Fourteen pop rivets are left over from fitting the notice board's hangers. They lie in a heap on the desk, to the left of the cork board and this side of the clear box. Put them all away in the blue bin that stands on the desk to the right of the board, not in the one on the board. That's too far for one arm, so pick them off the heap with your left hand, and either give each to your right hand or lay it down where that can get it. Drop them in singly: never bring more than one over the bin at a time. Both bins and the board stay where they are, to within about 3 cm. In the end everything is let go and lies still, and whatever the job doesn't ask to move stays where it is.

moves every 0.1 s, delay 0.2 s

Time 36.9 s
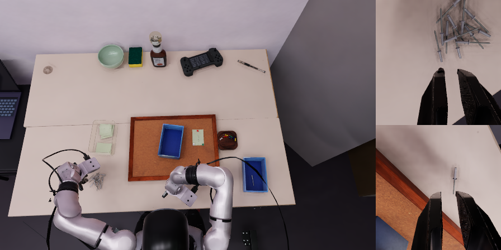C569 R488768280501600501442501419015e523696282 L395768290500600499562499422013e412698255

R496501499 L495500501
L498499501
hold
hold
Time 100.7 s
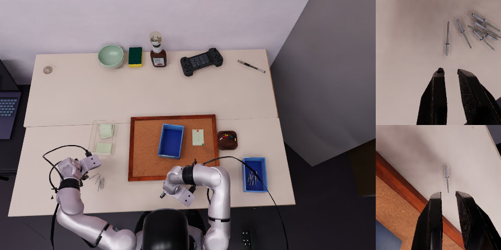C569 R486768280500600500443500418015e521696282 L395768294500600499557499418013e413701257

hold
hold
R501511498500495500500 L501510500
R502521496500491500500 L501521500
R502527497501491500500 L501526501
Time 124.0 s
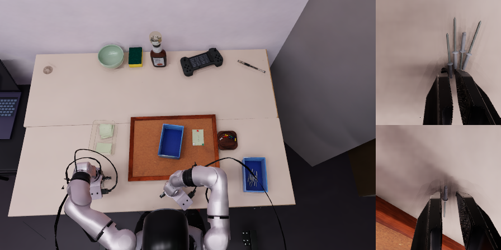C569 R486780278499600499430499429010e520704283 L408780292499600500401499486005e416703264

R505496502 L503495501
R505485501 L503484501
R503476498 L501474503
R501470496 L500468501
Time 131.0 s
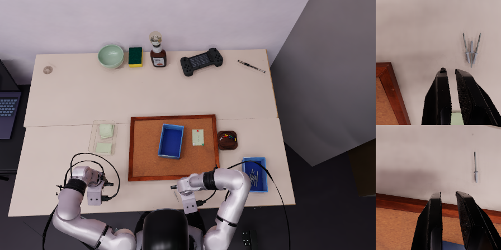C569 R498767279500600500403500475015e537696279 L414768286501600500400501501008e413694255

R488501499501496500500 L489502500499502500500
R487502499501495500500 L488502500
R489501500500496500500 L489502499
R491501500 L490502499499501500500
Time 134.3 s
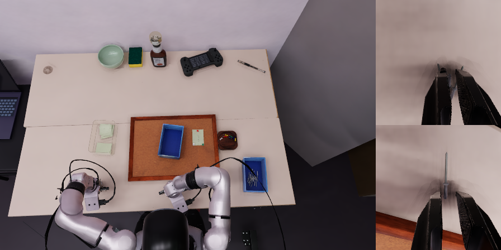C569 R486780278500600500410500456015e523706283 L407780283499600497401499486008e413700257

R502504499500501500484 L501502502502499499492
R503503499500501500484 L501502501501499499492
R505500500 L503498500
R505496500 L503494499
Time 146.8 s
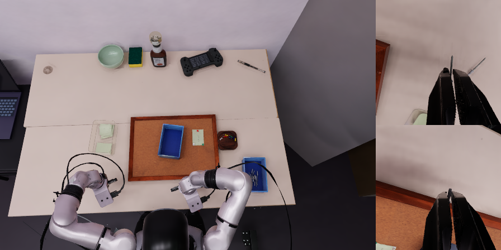C569 R504766281499600501407499463004e541693276 L421767283500600498410499457003e411694251

R539498505499512498496 L543502492
R539499505499512498496 L543502493
R540499506499513499496 L542501493
R541499506499514499496 L542502493500501500498
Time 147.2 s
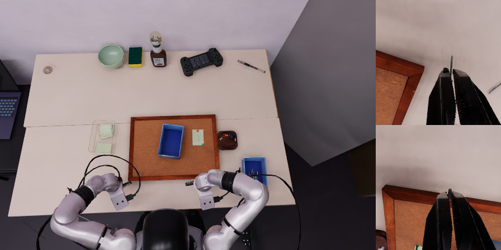C569 R516764283499600501402500478004e551692269 L433768281500600498410499457003e413694253

R540498506499513499496 L541502491
R540498506499513499496 L541502491
R541499506499514499496 L540502491
R541499506499514498496 L540502491500500500498
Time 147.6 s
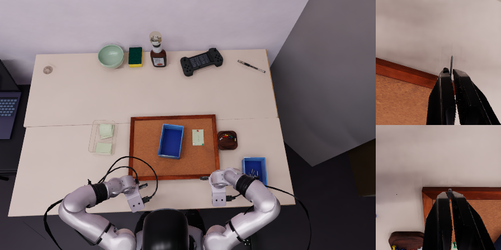C569 R529763286499600501400499496004e558692261 L448769279500600499409499460003e418694262

R541500506498514498496 L540503491
R541501507499514499496 L540504491
R542501507499515499496 L539504492
R543502506499515499496 L539505493500499499498
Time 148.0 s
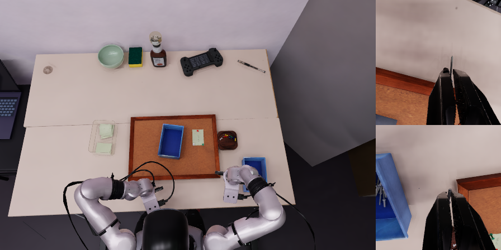C569 R543761288500600501401499513004e561693256 L463770277499600498408498461003e428696272

R543502506498515499496 L539506494
R544502505498515499496 L539506496
R543505505499518498496 L537510497501499499498
R541508505499520498496 L536513497
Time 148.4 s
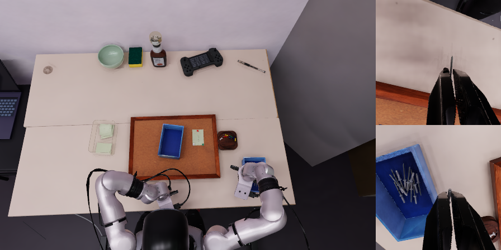C569 R556761291499600501405499531004e562694256 L477772274498600498407498462003e441701279

R531519504499522498496 L524515499501500499498
R522526503500523499496 L514515501
R512526502501522499496 L506511502501501499498
R508521502501520499496 L503508501
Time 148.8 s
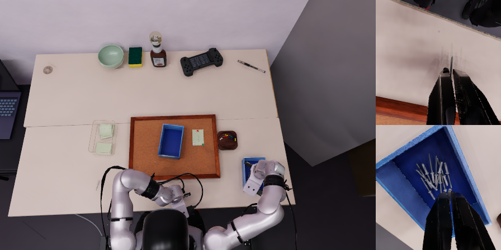C569 R568766293500600499415501552004e561697259 L488777272498600497407498462003e452706281

R505511501500513499514 L502503500501502499514
R504505499499506499512 L502502499501502499511
R505490498499497498508 L499493499500504499506
R504479497499491498500 L496485500500507500500
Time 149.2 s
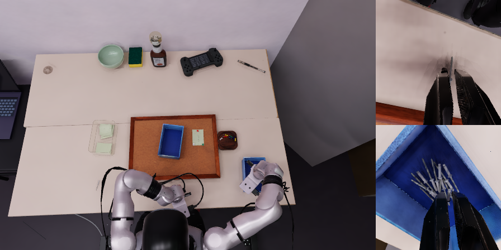C569 R569772294499600500426499567010e561700260 L489779273498600498408498462010e453708281

R496474494499485498500 L484480502500510499500
R486477491498482498500 L475481502500511499500
R473487490497483499500 L466487503500511499500
R466497489497485499500 L464492502499511500500
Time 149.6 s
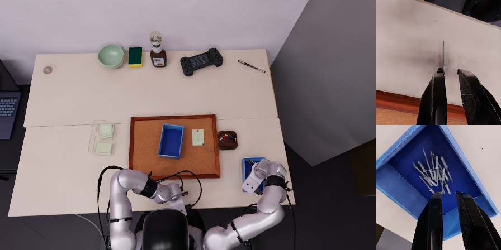C569 R568764294499600502419498559015e562697258 L485774275499600499406499467013e449703280

R463502489498487499500 L464494502499510500500
R460502491499487499500 L463495502499511500500
R460502492499487499500 L462496503500511500500
R461502492500488500500 L462497503500510501500
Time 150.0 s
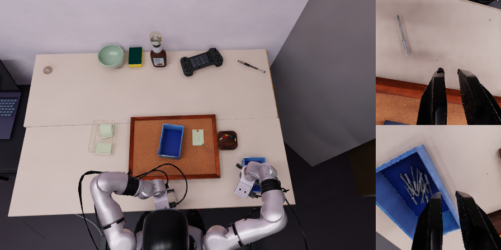C569 R556761291500600500409500542015e562694255 L471770277499600499403499474013e435697276

R460503493500488500500 L462499503499510501500
R459504493500487500500 L461500505499510501500
R460504493500488500500 L461500505499510501500
R461504493500488500500 L461500505499509501500
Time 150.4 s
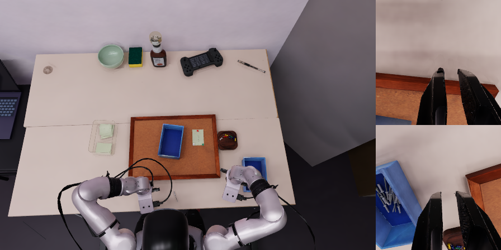C569 R542762288500600500404500527015e561693256 L458769279500600499402500483013e424693269

R460505492500488500500 L460501505499509501500
R461506492500488500500 L460501506499509501500
R462506492500489500500 L459501506499509501500
R461506492500489500500 L458500506500508501500
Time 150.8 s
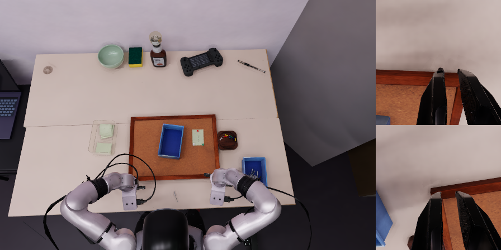C569 R528763286500600501401500511015e557692263 L444769282501600499400500491013e418692262

R462505493500489500500e479507524 L458500506500508501500
R462505493500489500500e476508523 L458500505499508502500
R460505494500489501500 L457501505498508502500
R461504494500489500500 L457501506499507502500
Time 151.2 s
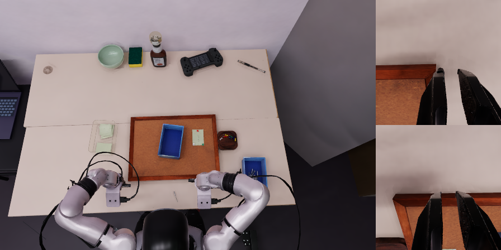C569 R514765283501600500400501495015e549693271 L431768285501600500400501500013e415693257

R466504495500489500500 L460500506499507502500
R471504497500489501500 L465500505500507502500
R476504498500491501500 L470500504499506502500
R485502499500494500500 L480500502499505502500
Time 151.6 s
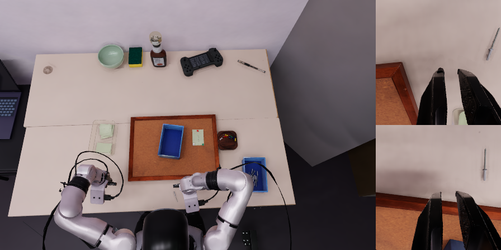C569 R500767280501600500402501478015e538695278 L418768287502600499400502508013e414694257

R487502499500495500500 L482501501499504502500
R489502498500496500500 L485502500499503501500
R488502498500496500500 L484502501499503502500
R490502499500497500500 L486501501499502502500
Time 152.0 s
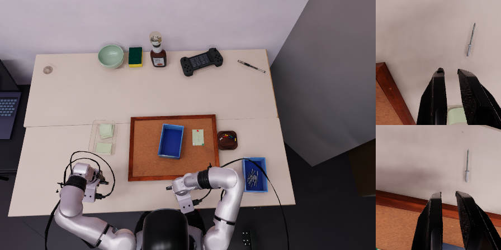C569 R494768279501600500405501470015e532696280 L411768289502600499401502513013e414694257

R491501500500498500500 L487502500499502502500
R492501499500498501500 L488502500499502502500
R492502498500497501500 L488502500499503502500
R492502499 L488501500499502502500
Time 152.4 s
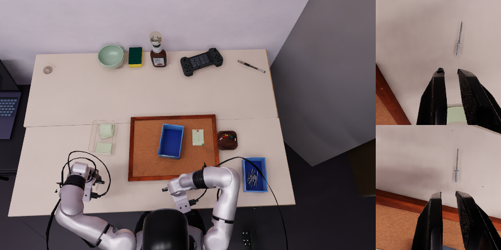C569 R491768278501600500406501466015e529696281 L408768290502600499401502515013e415695258

R494501500 L491502499
R497501501 L494502498
L496502497
L496502498
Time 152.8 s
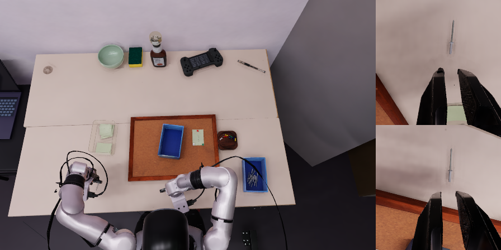C569 R489768278500600500407500464015e527697282 L406767290502600500401502516013e415695259

L496502498
L496502498
L497501498
L498501499
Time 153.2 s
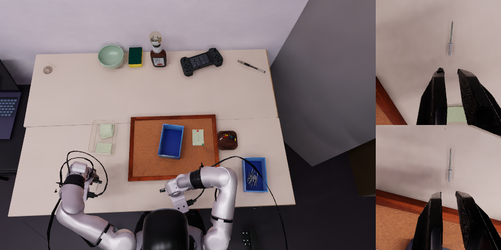C569 R488768278500600500407500464015e527697282 L405768290501600499401501516013e415695259

hold
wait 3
R498510500 L500511499
R495521501 L499521499
R495527502 L500526501
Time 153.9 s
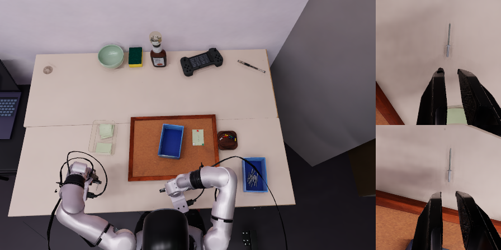C569 R488769278500600500407500463015e527698282 L405769289500600498401500517013e415696259

R498527505 L502525504502501499500
R500521505 L502519505
R502516504 L501513505
R502510503 L500507504
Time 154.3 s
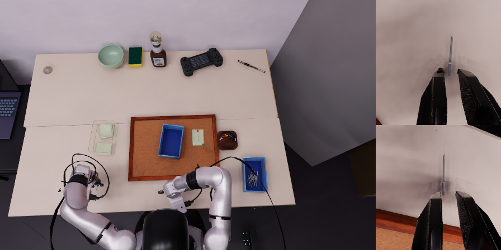C569 R486777277500600499407499463015e524704283 L404778288500600496402500518013e415700261

R502506502 L500504503
R502504502 L500503502
R502504501 L501503501
R502504501501501499485 L501502501501500500487
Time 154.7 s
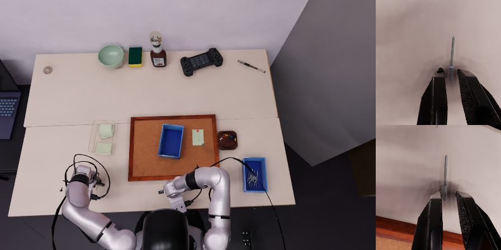C569 R486780278500600499407499462015e523706283 L404780289500600497402501518013e415702262

R502503501501501499485 L501502500501500500487
R506499503501502497500 L504498499
R506496503501502498500 L505494499
R505485501 L504483499
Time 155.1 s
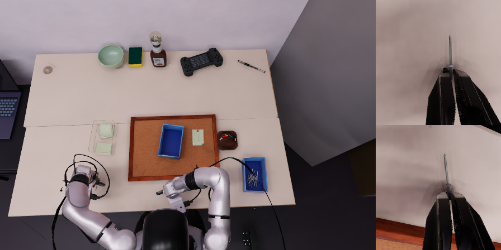C569 R485780277498600499407498462004e523706283 L403780289498600498402499518004e415702262

R502475500 L501474499
R500468498 L499469497
R500467496 L500469495
R500479496 L500481495
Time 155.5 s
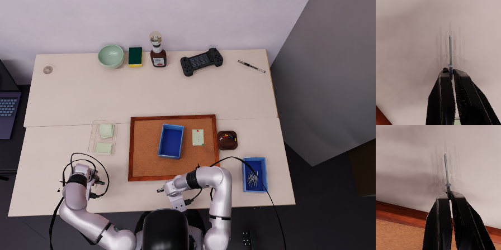C569 R486774279500600502407500464004e524702283 L405774291500600500402500518004e415699260

R500491496 L500493495
R501498498 L500499497
hold
hold
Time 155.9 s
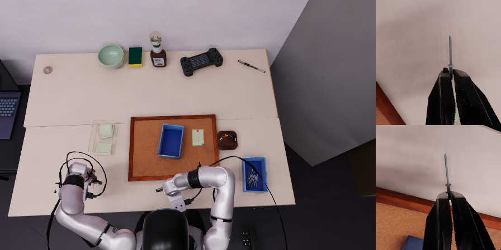C569 R486768279500600501407500464003e526697282 L404768290500600499402500518004e415695258

hold
hold
hold
hold
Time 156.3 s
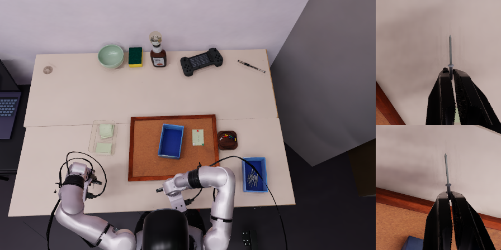C569 R486768278500600501407500464003e526697282 L404767289500600499402500518004e415695258

hold
R513499502500504500497 L513501498500496500497
R526498504500509500497 L526501496500493500497
R537498505500512499497 L539501495500491498497
R540499504500511499497 L543501494500491498497
R539499504500510499497 L543501494500492498497
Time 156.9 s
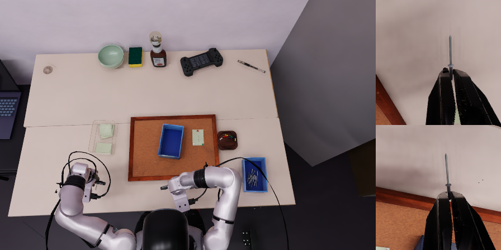C569 R492766280499600500404500472003e532696280 L409768289498600499401498513004e414694258

R539499503499509499497 L544501494500491498497
R540499503499509499497 L544501495500491498497
R540499503499509499497 L543501495500491497497
R540500503499509499497 L543501494500491498497
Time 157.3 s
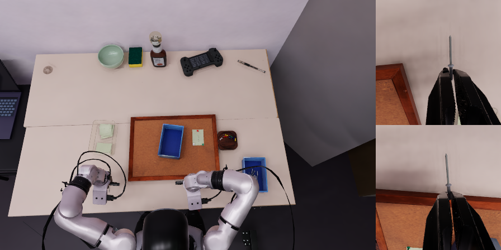C569 R506765283499600501401499487003e544694275 L422768286498600499400498503004e414693257

R540500503499509498497 L543501494500490498497
R540500504499509498497 L542501493499490499497
R540499504499509499497 L541501493499490499497
R541499504499510499497 L542501493500490499497
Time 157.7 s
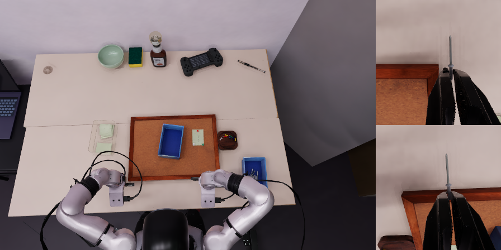C569 R520764284499600501400499500003e554693266 L436769285499600499400499493004e416693259

R540499504499510499497 L542500493500490498497
R541500504499510498497 L541501493500490498497
R542500505499511498497 L540502492499490499497
R541500505498511499497 L539502492499490499497
